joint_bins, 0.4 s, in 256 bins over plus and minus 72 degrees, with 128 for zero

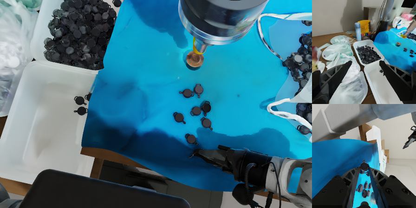R joints -59 6 5 -125 -59 -29 -19, 178 -127 34, 9 85 -51, 18 49 85, 24. L joints 133 -63 -167 -128 -18 49 -80, 254 408 217, 75 -31 -59, -37 -93 2, 82. Camera 116 -31 740, 22 5 -97, 22 -98 0

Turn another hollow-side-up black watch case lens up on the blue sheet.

129 128 128 128 58 163 105 67 128 128 128 128 128 128 128 255
